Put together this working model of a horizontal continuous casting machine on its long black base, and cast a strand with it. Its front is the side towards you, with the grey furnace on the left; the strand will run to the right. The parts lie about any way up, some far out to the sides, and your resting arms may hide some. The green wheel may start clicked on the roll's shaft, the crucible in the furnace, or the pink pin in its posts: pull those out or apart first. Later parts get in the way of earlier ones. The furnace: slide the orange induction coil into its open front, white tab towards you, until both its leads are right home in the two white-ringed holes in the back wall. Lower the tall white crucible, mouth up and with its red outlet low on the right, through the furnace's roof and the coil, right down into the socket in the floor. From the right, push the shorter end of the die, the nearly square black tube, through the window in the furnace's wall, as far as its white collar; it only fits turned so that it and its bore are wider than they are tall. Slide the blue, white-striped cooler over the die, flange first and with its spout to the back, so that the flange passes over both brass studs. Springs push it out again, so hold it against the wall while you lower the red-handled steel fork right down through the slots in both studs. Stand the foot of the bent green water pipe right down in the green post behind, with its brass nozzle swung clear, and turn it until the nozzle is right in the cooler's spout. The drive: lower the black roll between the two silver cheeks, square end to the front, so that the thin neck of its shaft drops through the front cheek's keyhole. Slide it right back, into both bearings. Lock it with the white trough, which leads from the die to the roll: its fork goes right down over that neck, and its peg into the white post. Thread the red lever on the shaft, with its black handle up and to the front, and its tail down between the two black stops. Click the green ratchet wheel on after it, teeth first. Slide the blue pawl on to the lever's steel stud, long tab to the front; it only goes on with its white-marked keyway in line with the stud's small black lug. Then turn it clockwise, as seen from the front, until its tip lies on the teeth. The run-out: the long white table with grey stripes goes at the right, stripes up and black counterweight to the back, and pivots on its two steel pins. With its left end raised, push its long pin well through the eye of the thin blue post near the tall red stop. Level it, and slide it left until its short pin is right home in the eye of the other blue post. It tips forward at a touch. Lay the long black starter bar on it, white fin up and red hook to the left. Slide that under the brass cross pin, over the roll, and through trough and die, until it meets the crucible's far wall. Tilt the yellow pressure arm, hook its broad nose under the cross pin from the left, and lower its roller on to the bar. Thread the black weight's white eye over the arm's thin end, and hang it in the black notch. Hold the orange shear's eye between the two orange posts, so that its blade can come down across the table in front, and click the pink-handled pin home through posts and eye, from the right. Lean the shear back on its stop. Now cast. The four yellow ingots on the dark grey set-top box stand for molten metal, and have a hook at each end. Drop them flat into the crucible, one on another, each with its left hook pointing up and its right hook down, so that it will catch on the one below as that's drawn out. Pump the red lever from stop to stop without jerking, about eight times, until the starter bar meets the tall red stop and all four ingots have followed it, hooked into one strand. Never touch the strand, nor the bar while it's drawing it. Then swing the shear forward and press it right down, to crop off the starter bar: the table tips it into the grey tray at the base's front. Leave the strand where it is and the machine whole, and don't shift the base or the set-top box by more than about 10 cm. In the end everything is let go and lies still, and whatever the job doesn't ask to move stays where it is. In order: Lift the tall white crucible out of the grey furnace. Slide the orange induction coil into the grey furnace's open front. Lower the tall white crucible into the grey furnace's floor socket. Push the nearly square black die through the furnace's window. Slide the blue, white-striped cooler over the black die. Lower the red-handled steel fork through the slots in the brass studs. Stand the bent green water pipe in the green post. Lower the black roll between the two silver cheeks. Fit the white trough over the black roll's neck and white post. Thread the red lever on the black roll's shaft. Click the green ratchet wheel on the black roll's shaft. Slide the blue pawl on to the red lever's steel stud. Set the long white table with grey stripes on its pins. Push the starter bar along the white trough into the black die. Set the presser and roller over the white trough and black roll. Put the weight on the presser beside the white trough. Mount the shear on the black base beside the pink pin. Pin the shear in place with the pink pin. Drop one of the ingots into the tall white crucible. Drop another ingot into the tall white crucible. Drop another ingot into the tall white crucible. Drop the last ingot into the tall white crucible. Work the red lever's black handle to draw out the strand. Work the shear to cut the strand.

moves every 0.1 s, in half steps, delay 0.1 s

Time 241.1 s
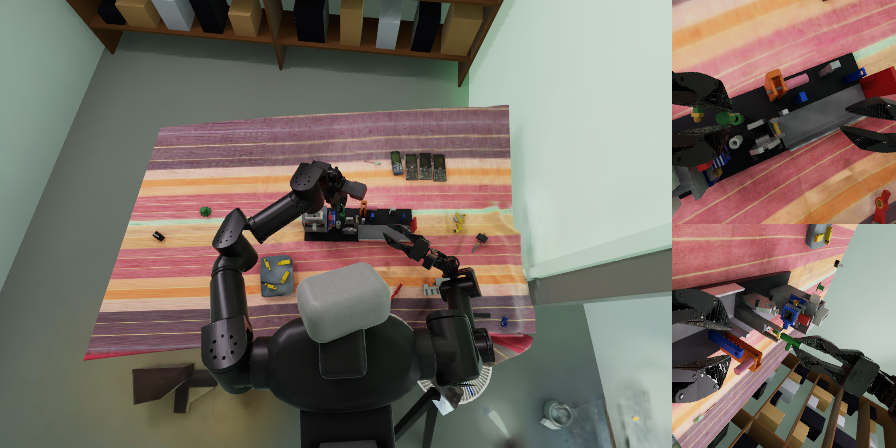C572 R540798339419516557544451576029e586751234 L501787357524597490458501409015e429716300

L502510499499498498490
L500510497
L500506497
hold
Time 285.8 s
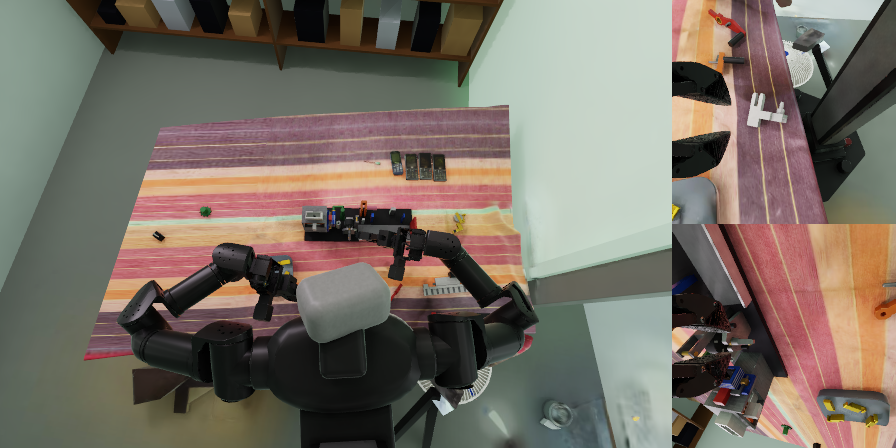C572 R514796332433569529429430502022e609733253 L466792271539587471410543509029e376716251

L505504486502506499500
L505502486502506499500
L506502488503506498500
L506502488503506498500
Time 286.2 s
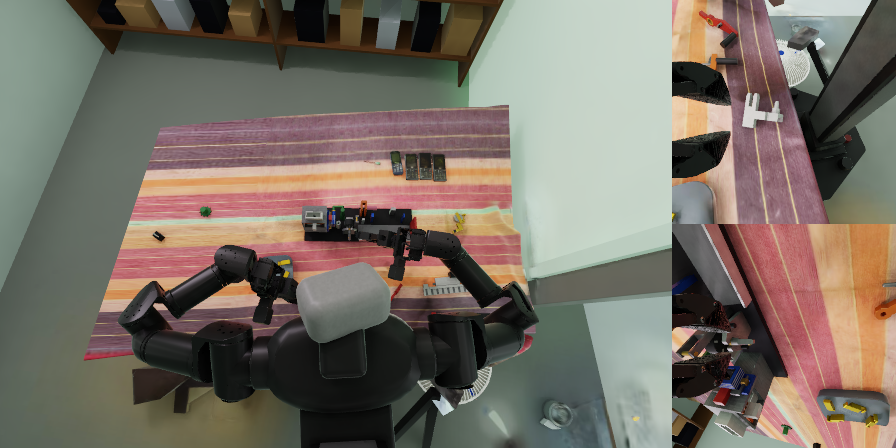C572 R514796332433569529429430502022e609733253 L467793269539588471411544514029e376716251

L504502489502506499500
L504502489502506499500
L504504489503506500500
L504502489502506499500
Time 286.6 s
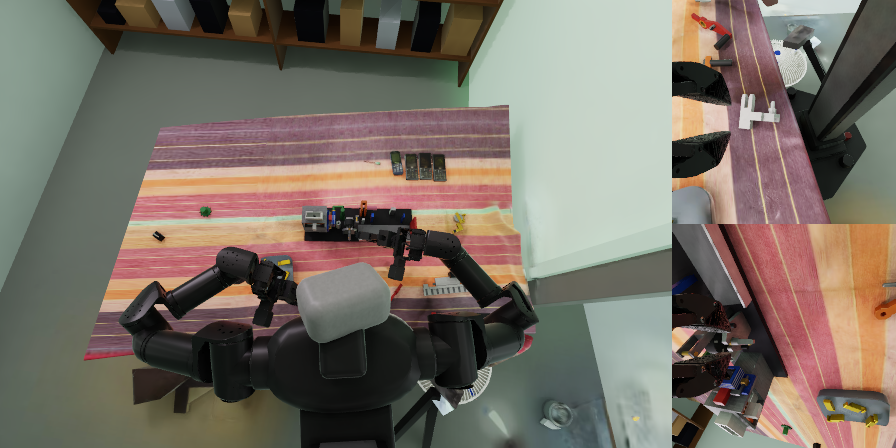C572 R514796332433569529429430502022e609733253 L468794267538588471412544518029e376717250

L504502489502504499500
L504504489503504498500
L504502489503506498500
L503502490502506499500
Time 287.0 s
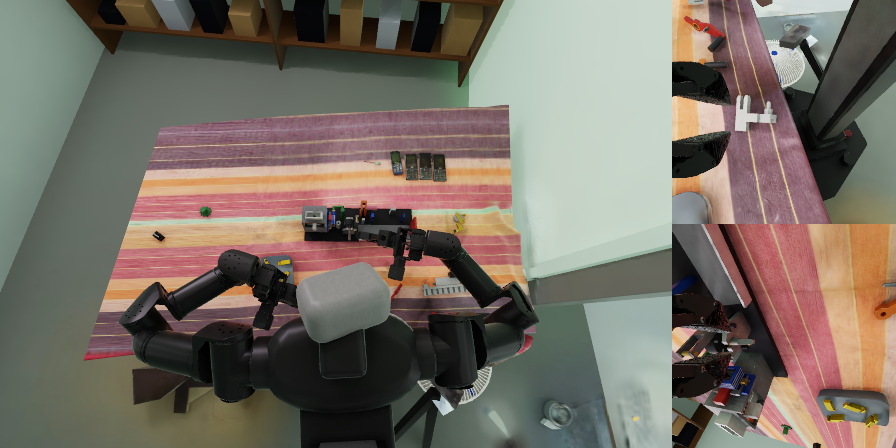C572 R514796332433569529429430502022e609733253 L468794265538588472413544521029e376717250

L502502493
L504502495
L502500496
hold
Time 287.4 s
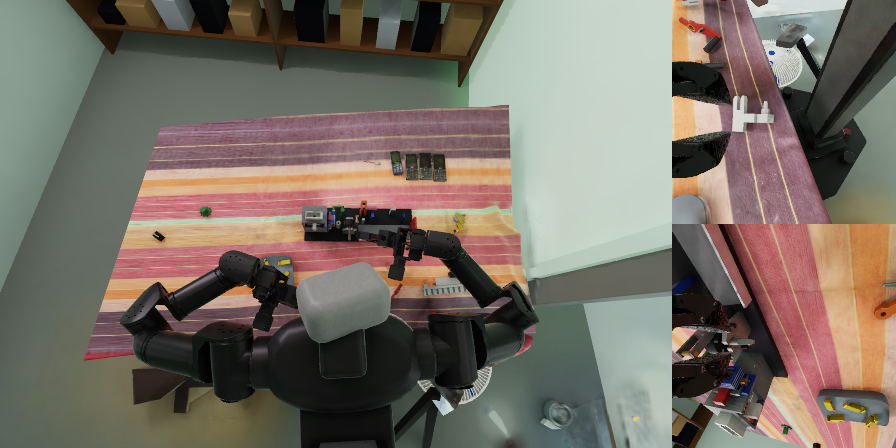C572 R514796332433569529429430502022e609733253 L468795264538588471414545523029e376717250

hold
L506510495
L511522492
L514526489500502500500
L512528489
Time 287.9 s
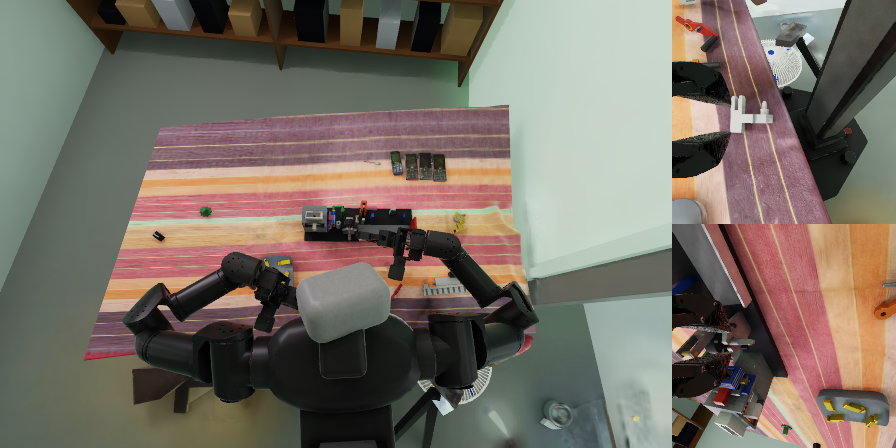C572 R514796332433569529429430502022e609733253 L470797263537588472414544524029e377719250

L511528492
L508518494
L510518493500500503500
L511524492
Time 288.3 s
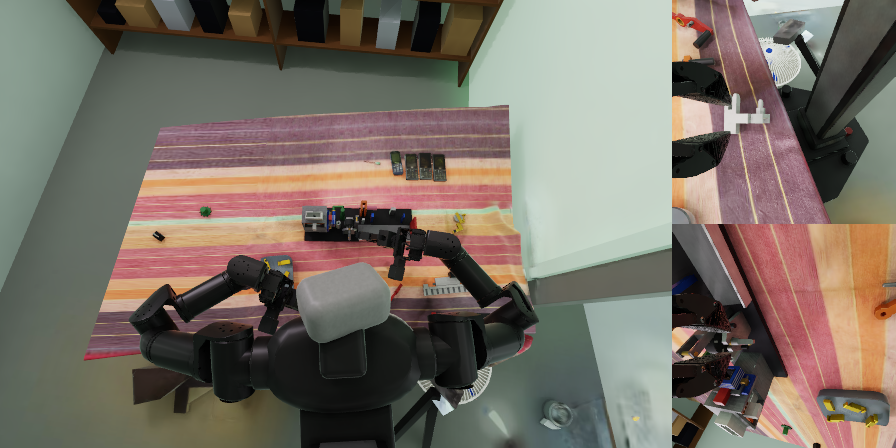C572 R514796332433569529429430502022e609733253 L471801262537589472414544525029e379722249

L512528489
L511528492
L513528490
L510520493
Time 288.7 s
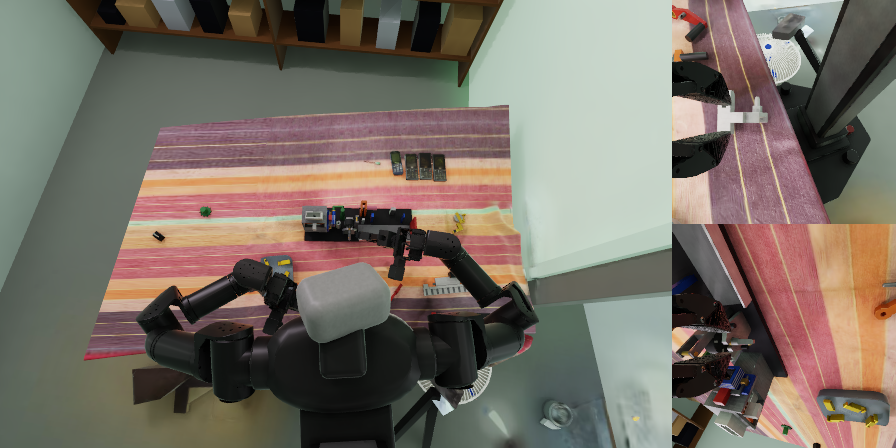C572 R514796332433569529429430502022e609733253 L474807260536589472413543525029e381725249

L508520491
L510524493
L512526489
L510518493
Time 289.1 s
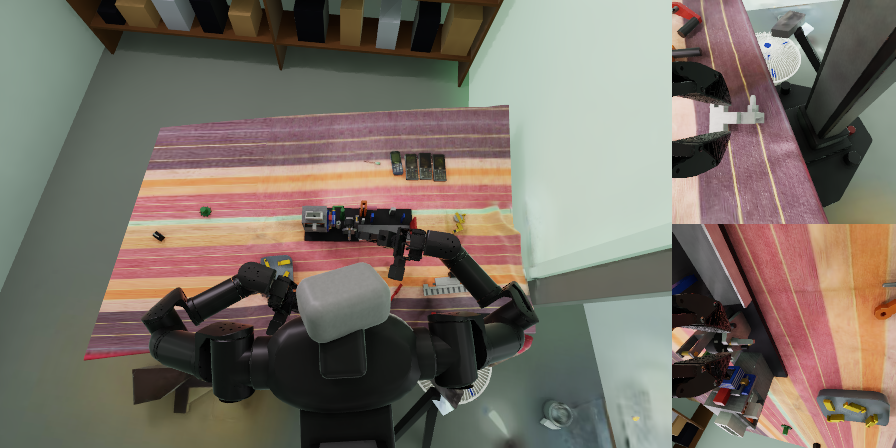C572 R514796332433569529429430502022e609733253 L475811259536589472413543525029e383728249

L508516494
L506518495
L505516494
L505512496
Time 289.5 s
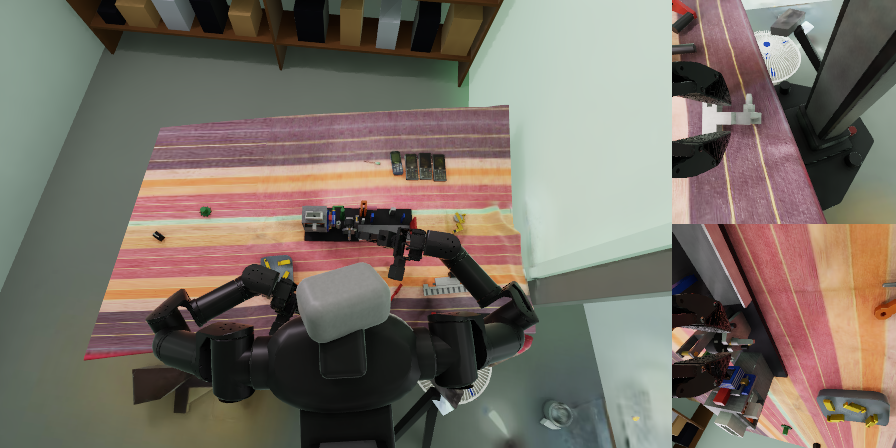C572 R514796332433569529429430502022e609733253 L477814258536589472413543525029e384730248

L504508499498500501470
L502504499498500501470
L502500499500500500479
L500500500500500500486
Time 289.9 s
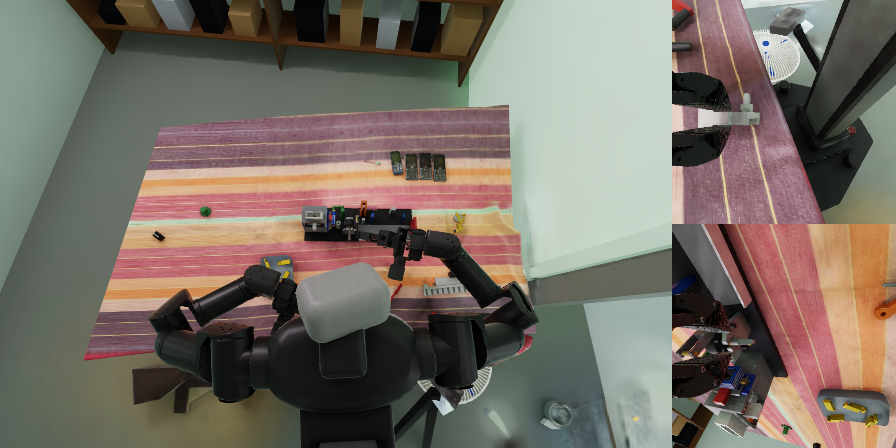C572 R514796332433569529429430502022e609733253 L477815257536589471413543525015e385731248

L500500500500500500486
L501500502500498500486
L501488502
L500476500
L501478502
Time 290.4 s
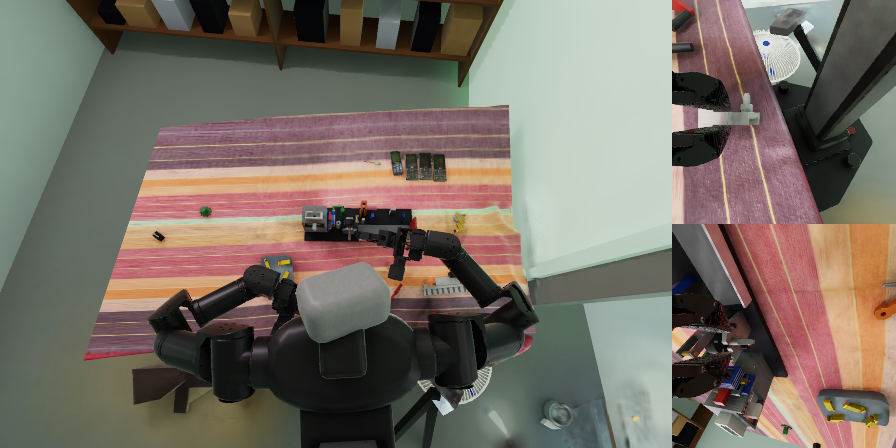C572 R514796332433569529429430502022e609733253 L477814257536589471413543524015e385730248

L501478504
L501472504
L499470506
L499470506
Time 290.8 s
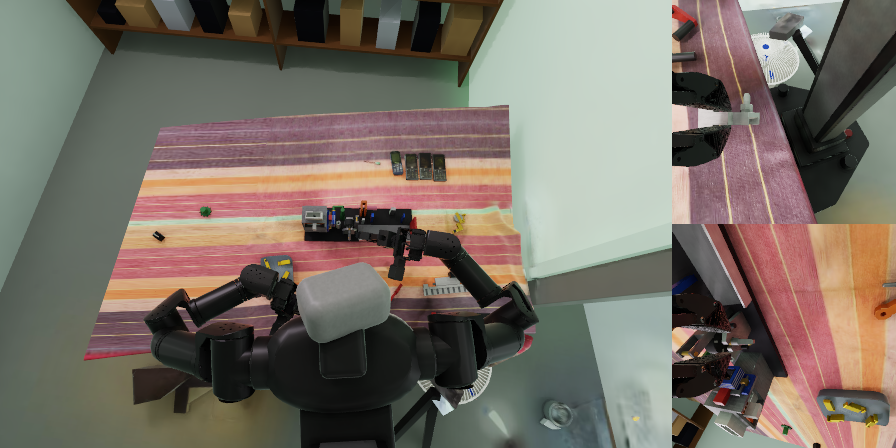C572 R514796332433569529429430502022e609733253 L477809256536589471413543524015e383728248

L499482506
L501480504
L501474504
L501468504e498498497
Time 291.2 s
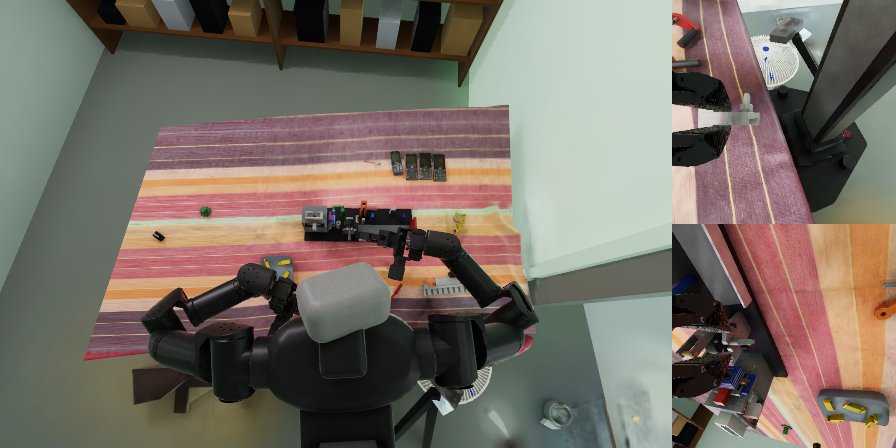C572 R514796332433569529429430502022e609733253 L477805257536589471413543524015e382727248

L501470504e498498497
L501470502
L501478502
L501488504
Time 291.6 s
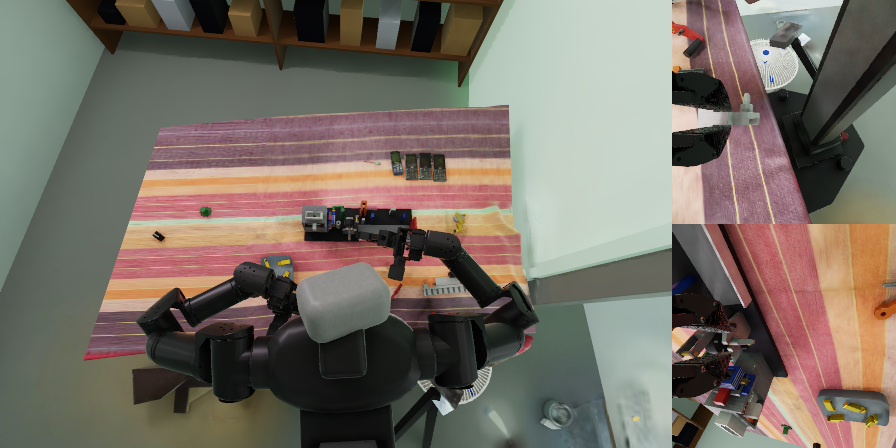C572 R514796332433569529429430502022e609733253 L477799257536589471413543524015e381726248

L501496504
L501498504
hold
hold
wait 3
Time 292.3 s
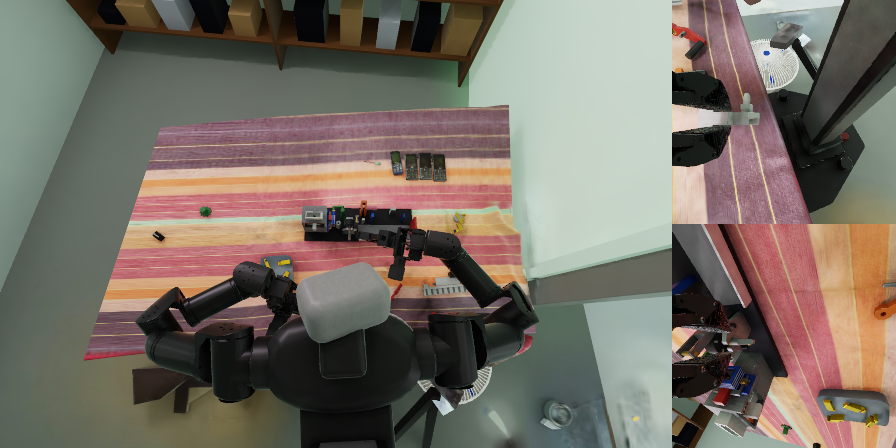C572 R514796332433569529429430502022e609733253 L477798257536589471413543524015e381725248

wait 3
R498490494498502504500 L501488504498498497490
R497482490497504510500 L502478506494496495490
R500478490497506510500 L500474510494494495490
R502478489497506510500 L500474510494492495490
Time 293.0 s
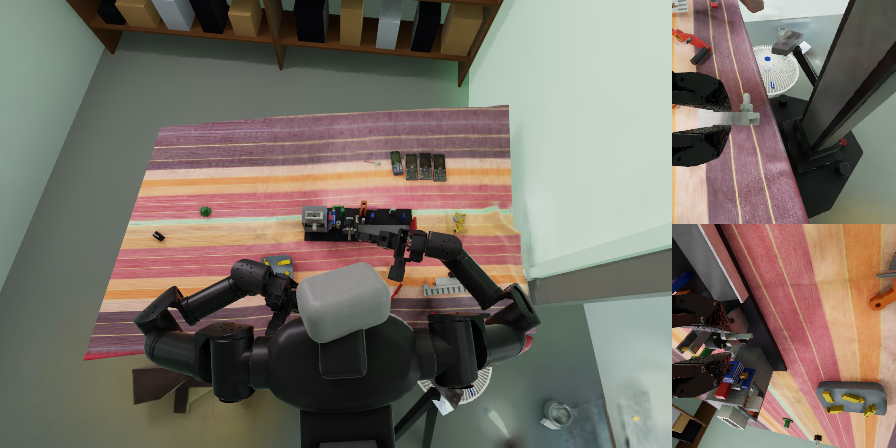C572 R513794331431566529432427504022e610732251 L478795258539587469414546521015e380724248

R499478488497504510500 L498474511495492494490
R500478490496504511500 L500472510495494494490
R501484494498504507500 L499482508498496497490
R501486494499504506500 L500482507496496495490
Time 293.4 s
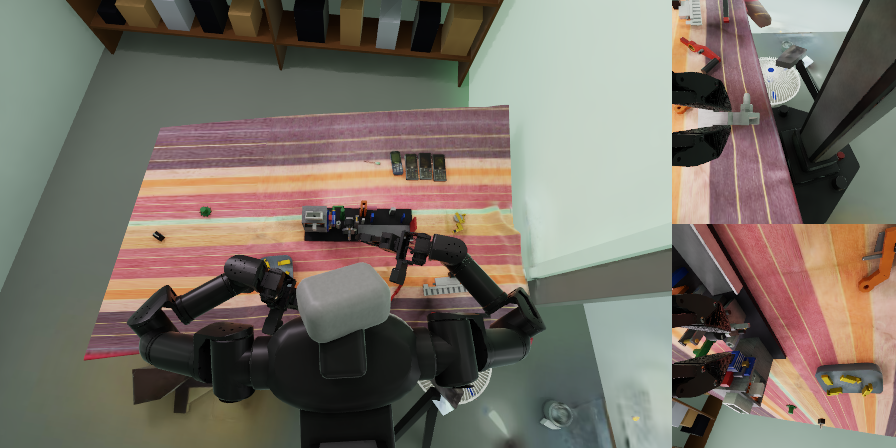C572 R513790328427562529437422508022e612731248 L478789260544584468415550515015e378721248

R498482491499504508500 L502476506494494495490
R500480490497504510500 L500474510494492495490
R500480490497504510500 L498474511494492495490
R500478490497504510500 L500474510494492495490
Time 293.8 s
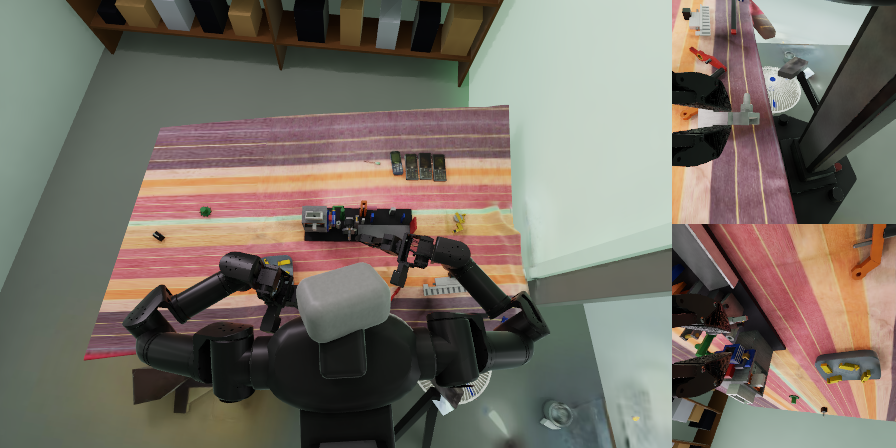C572 R512787327424558530442419511022e613729245 L479784261549580466416554509015e377719248

R500478490497506510500 L501474512494492495490
R501482492497504510500 L500478510495494494490
R500486490497504510500 L500478510496494495490
R501488494497504510500 L499476508494494495490
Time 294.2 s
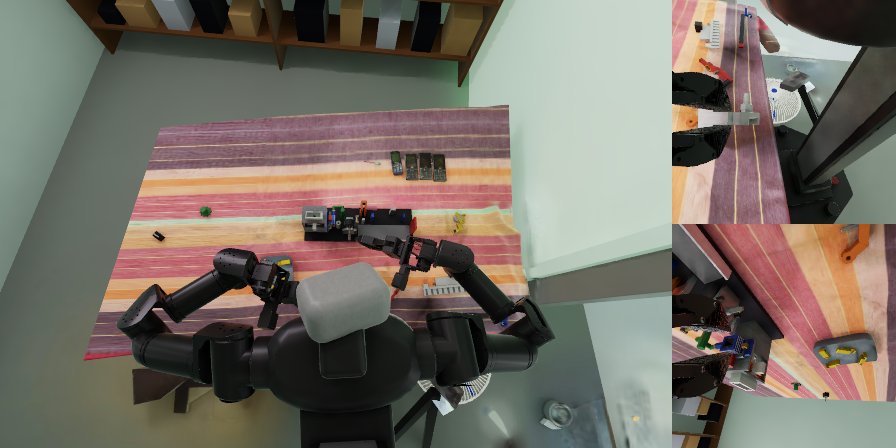C572 R512783325421553532449415514022e615728242 L480779263554577465419558502015e375716248

R500488493497504510500 L500472510494494495490
R502488496497504510500 L498474511494492495490
R501488494497504510500 L498474511494492495490
R501488494497506510500 L500474510494492495490
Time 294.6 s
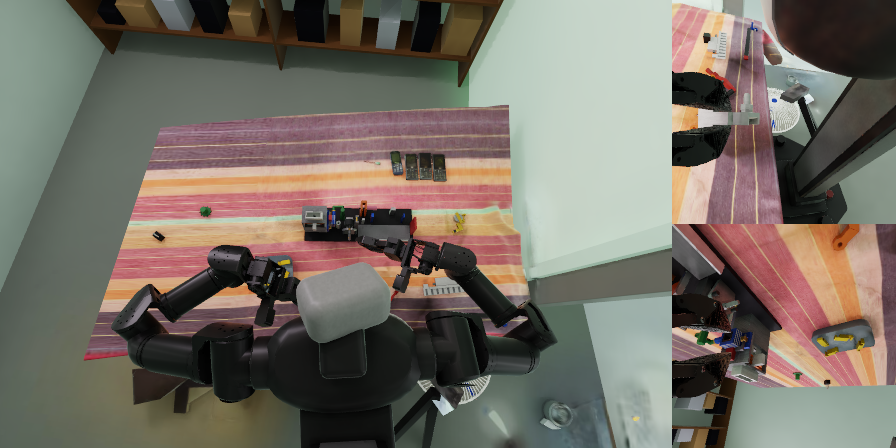C572 R512780323418548533456412518022e616727240 L480773264559572464421562495015e374714248

R500490497498504507500 L500480510496494495490
R500492497496504508500 L500478510496494495490
R500490497497504510500 L500474507494494495490
R502494496497504510500 L500474510492492493490
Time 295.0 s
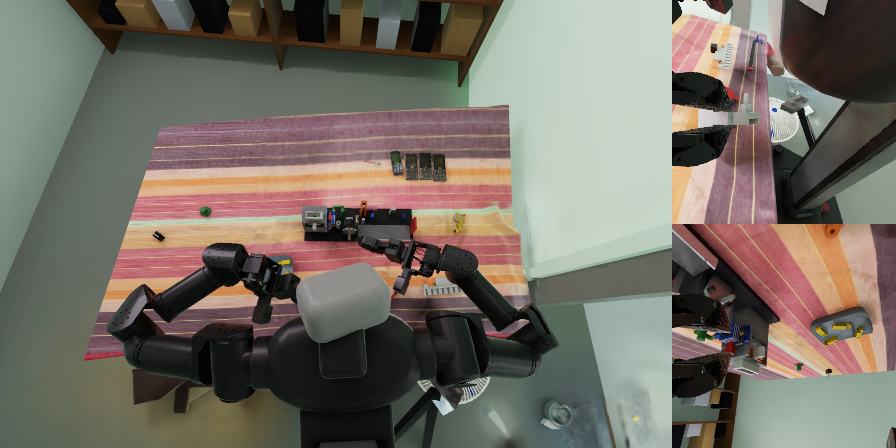C572 R511778322416543534462410521022e616727238 L481768266563569464424564489015e373711247

R502494499497506510500 L501474512492492493490
R502494499497506510500 L498476511494492495490e497496492
R500494497496504511500 L500474510494494495490
R502494499497504510500 L500478507495494496490
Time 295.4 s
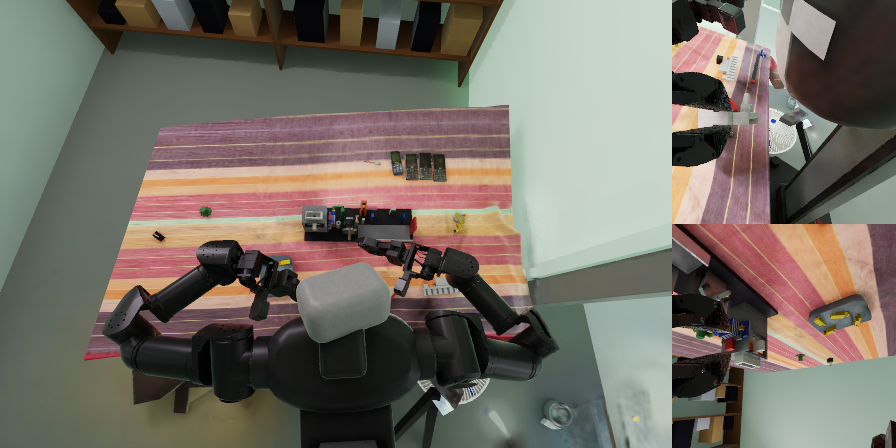C572 R511777321415538536469408524022e616727235 L481762268568563464428567482015e372710247

R503496500497504510500 L499480508495494496490
R502496499497506510500 L502476509492494493490
R502494499497506510500 L503474510492492493490
R499494498497504510500 L501474512495492494490
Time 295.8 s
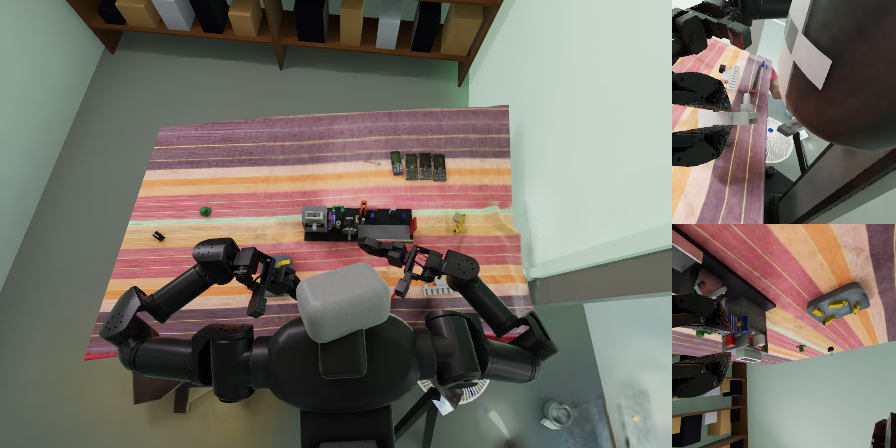C572 R511776321413532538477406526022e615728233 L482757270573559464432569475015e371708246

R500494500496504511500 L500474510495492494490
R502494499496506511500 L502474509492492493490
R500496497498504507500 L499482506494496495490
R502496499498504507500 L502484509495494496490
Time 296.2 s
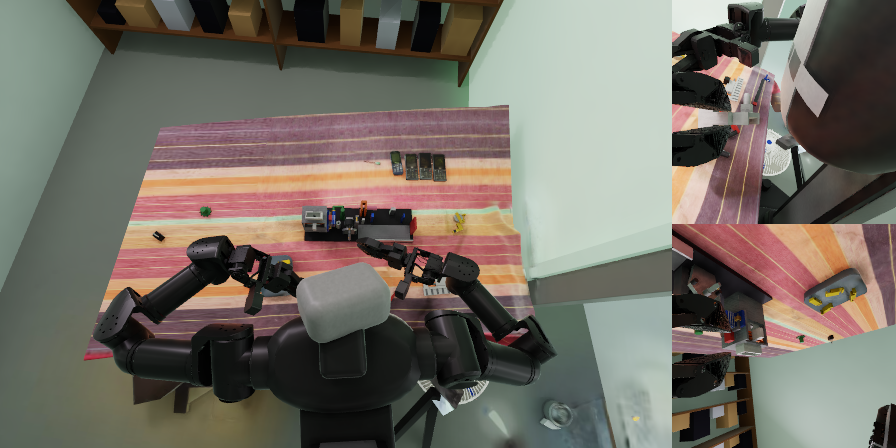C572 R511775320412527540484406529022e615728232 L482751272577554466437571469015e370705245

R500492500497504510500 L502480513494492495490
R500494497496506511500 L504476515492492493490
R500494497497506512500 L502476516492492493490
R502496499497506512500 L502476519492492493490
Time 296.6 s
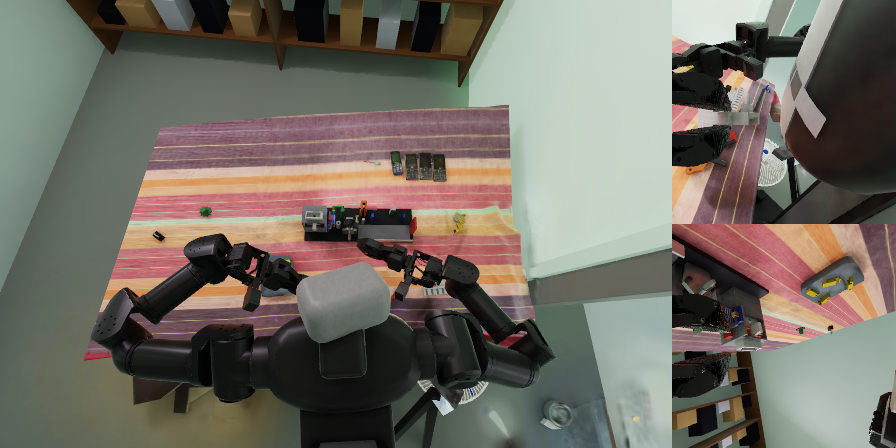C572 R511773320412522542492405532022e614729230 L483747274581548467442572462015e370704245

R502496499496504511500 L502480516492492493490
R500496497496504511500 L503484520492492493490
R500494497496506511500 L503486523492490493490
R499496496494506512500 L505488526492490493490
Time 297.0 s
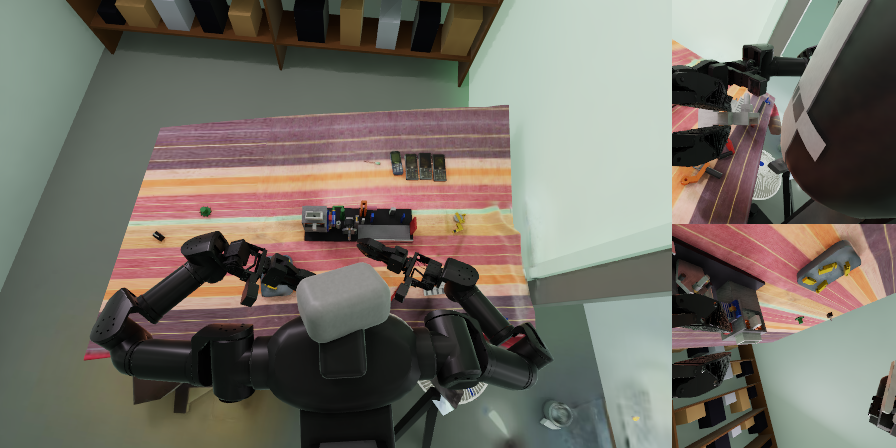C572 R511772320412515545501406534022e613730228 L484742278585542469448573455015e370704245

R500494497495506514500 L507486525492492493490
R500494497497506512500 L507486525491492492490
R499498496497504510500 L505490519494492495490
R499498496497504510500 L504498522494492495490
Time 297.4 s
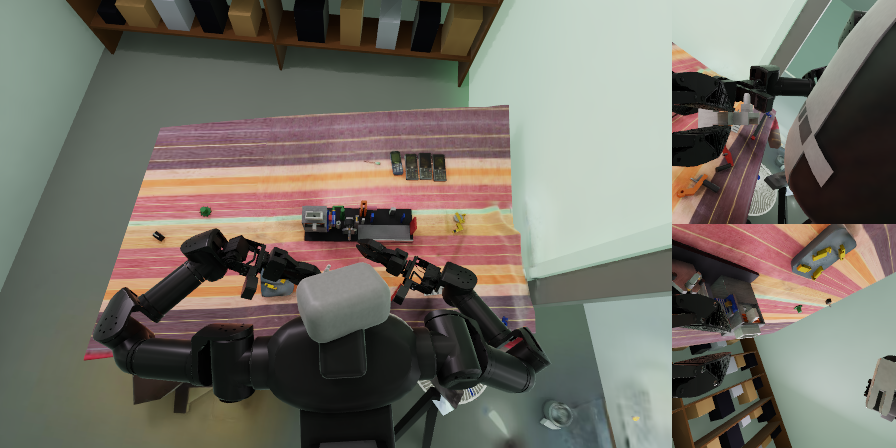C572 R511771319413509548510407536022e611731226 L485739283589536472455573448015e370706245

R500496497496504511500 L507500525492492493490
R499494496494504512500 L509502528491492492490
R500494497496506511500 L508502527490492493490
R499496496497506512500e483512485 L506502528490492493490
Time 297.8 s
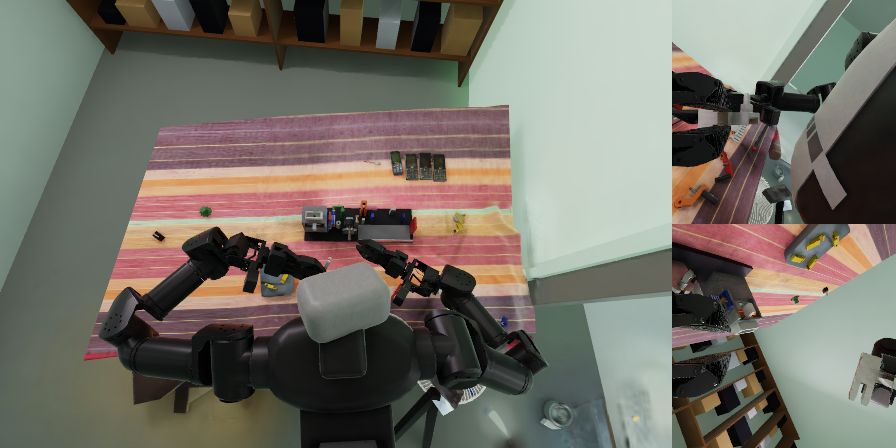C572 R511769318414503550519409538022e610732224 L487738288592530476461572442015e372709246

R500496497496504511500 L505504524492492493490
R502496499496506511500 L508504524492492493490
R502492499495506514500 L508502527488490491490e512528496
R499494496495506516500 L509502528487488490490e512528493
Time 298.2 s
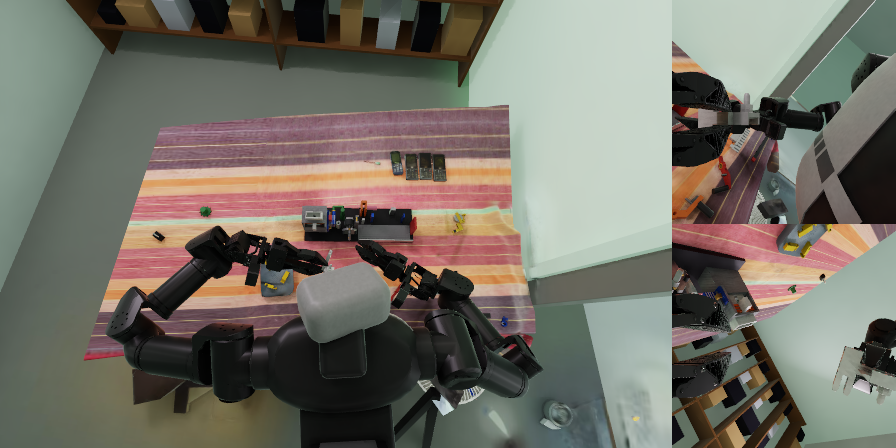C572 R511768318416497554528413540022e607734222 L488738293595524479468570436015e373712247

R500494497495508516500 L507502530489488488490
R499496496496504511500 L505502519492492493490
R499496496496504511500 L505502519491490492490
R500492497495508516500 L507502525487488490490
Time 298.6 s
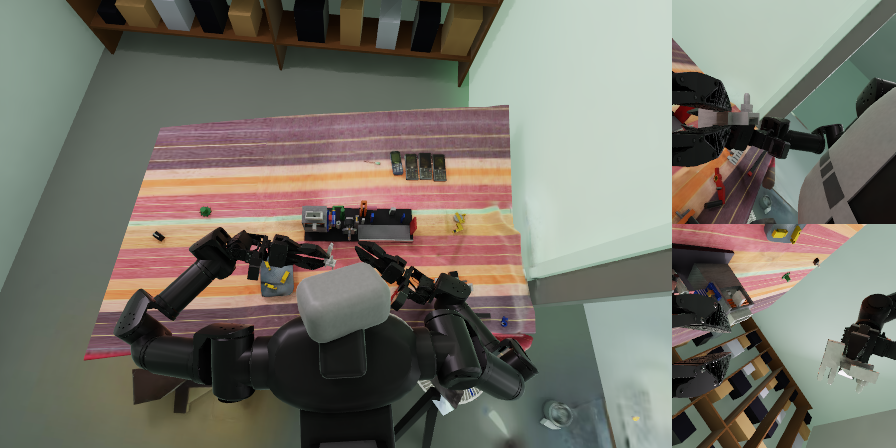C572 R511767317418491557538417541022e605736220 L490738298597517485478567429015e375717247

R498492494493508520500 L506504528486488488490
R498494494494506515500 L507504522488490491490
R500494497494508515500 L506504521488488491490
R499490496495508519500 L507504525486486488490
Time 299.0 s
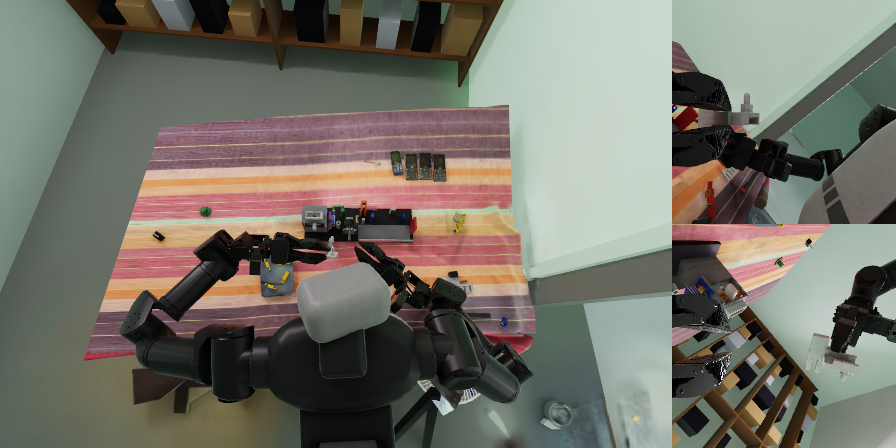C572 R511765316423484562550424542022e602738217 L491738304599508492488563423015e377720246

R498492494493508520500 L508508527485486487490
R500496497495506514500 L506508518488490491490
R499494496494506515500 L506508518488490491490
R498490497495508519500 L507508525486486488490
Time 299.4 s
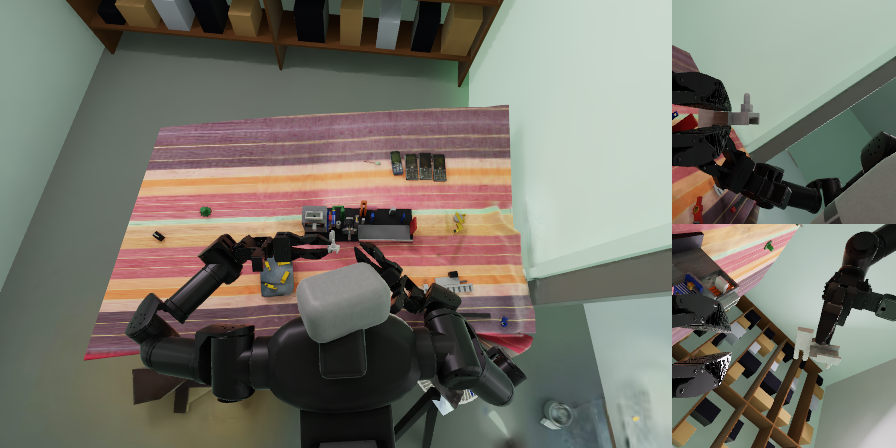C572 R511763316429477566561432541022e598739215 L492738309600500500500556417015e379723245

R496490495493508520500 L508512527485486487490
R498496497495506514500 L505510516491490492490
R492492506496504511500e477512493 L504510515491490492490
R485488514496504511500 L505512519488490491490
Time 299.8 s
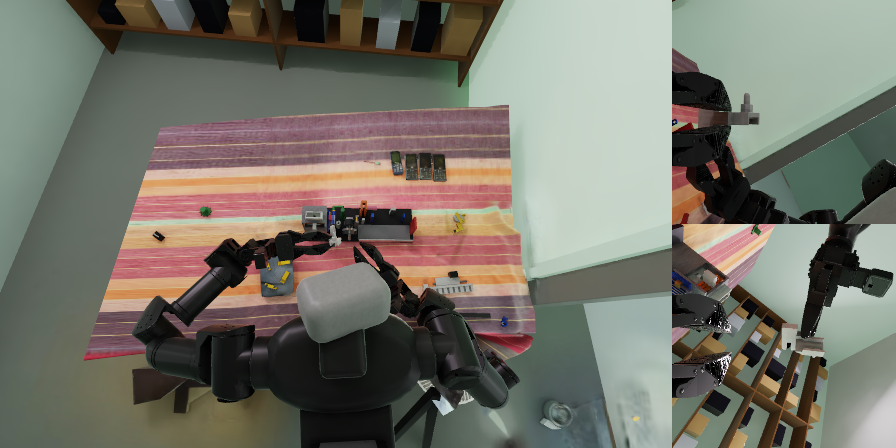C572 R510761315435471571570442541022e594741213 L493739314599493509512549414015e381727244

R485482519497506512500 L507512522486488488490
R485484519497506512500 L507512520487488490490e519526485
R488490511498502507500 L506516518487488490490
R495496504 L505512524486488488490
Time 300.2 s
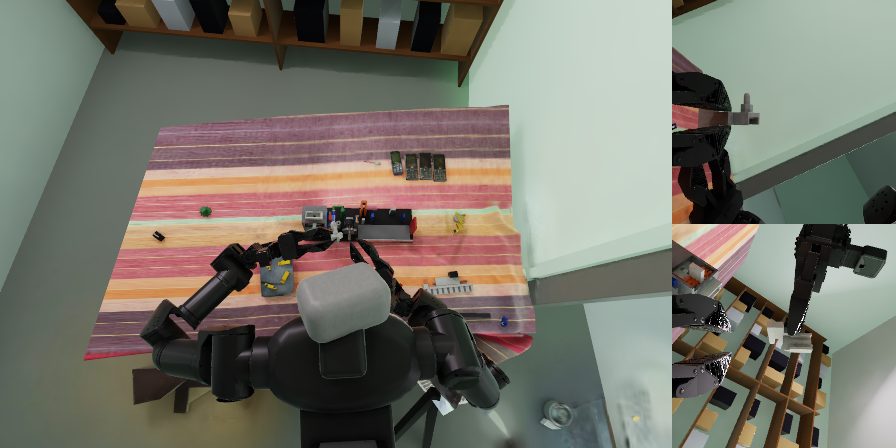C572 R508759318440469574576449540022e589744212 L495740318597487518522541411015e384731242

L505514524487488490490
L506514518490490490490
L504514515490490490490
L504512515491490492490
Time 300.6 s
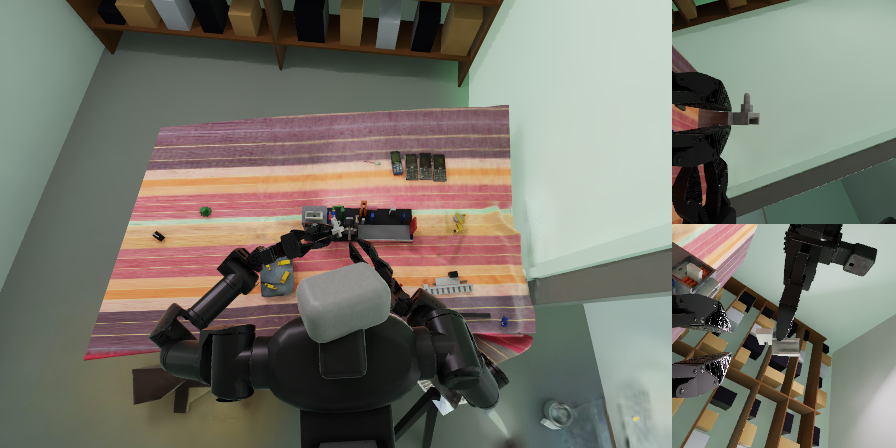C572 R507758319441468574576449540022e589744212 L496742323594481527532532411015e387735241

L504512512491492494490
L504512512491494494490
L504510509492494493490
L503510508492494493490
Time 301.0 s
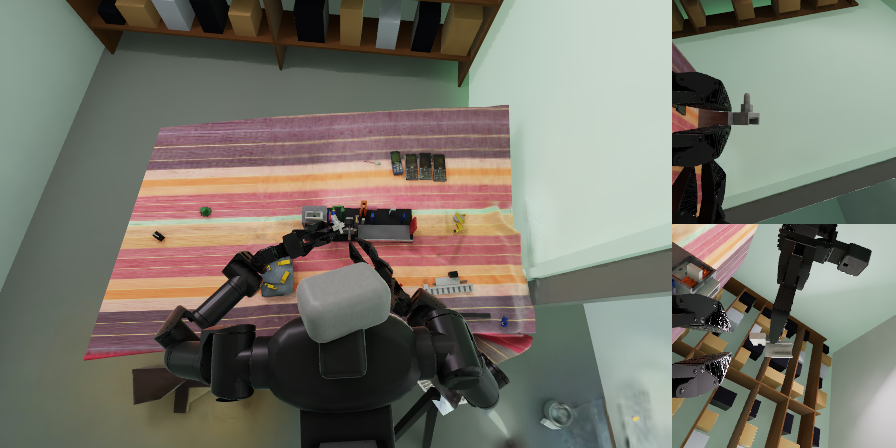C572 R507758319440469574576449540022e589744212 L496744326592478533538525411015e389737240

L502510506494496495490
L502510506495496496490
L502508506495494496490
L502508506495494496490
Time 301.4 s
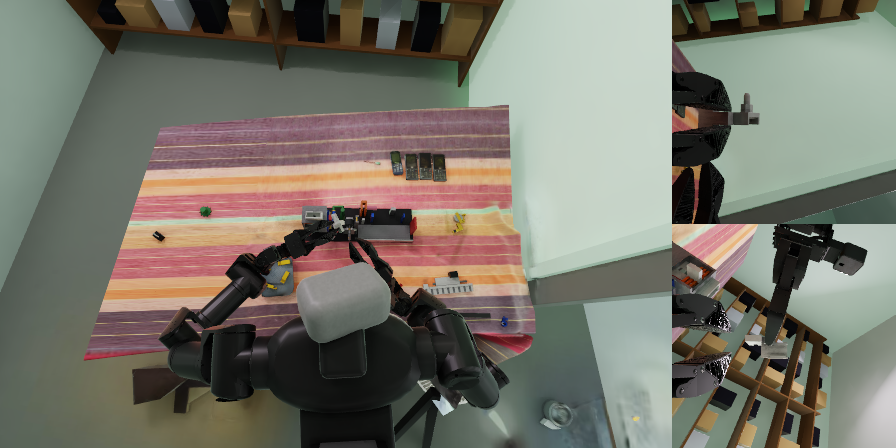C572 R507758319440469574576449540022e589744212 L497745328590476538542520412015e391739239

L504508505495496496490
L504508505495496496490
L502510506495496496490
L504510505495496496490
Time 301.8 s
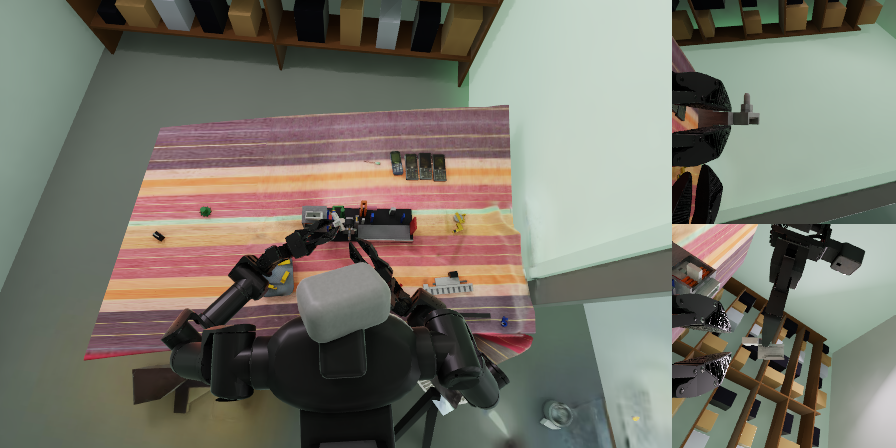C572 R507758319440469574576449540022e589744212 L497745329588475541546517413015e393740238

L503510508495496496490
L502508506495496496490
L502508506495496496490e514512489
L504508505495496496490e514512489
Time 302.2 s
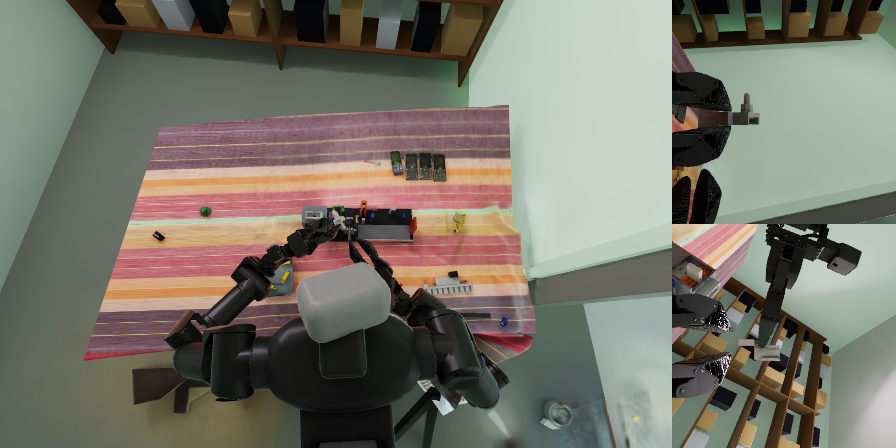C572 R507758319440469574576449540022e589744212 L497746331586474544548513413015e394741238

L500504503
L500504500
hold
hold
